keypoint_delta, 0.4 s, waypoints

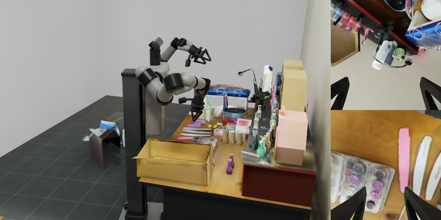R 163 739 1889, -19 98 -1, 4 2 100, 48. L 260 481 2212, 79 61 -7, -24 41 88, 89. Base. Camera 890, 0 34 94, 100 0 0

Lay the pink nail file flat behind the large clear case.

R474583551495500497486497506 L500500500501498496499502504 B500500500
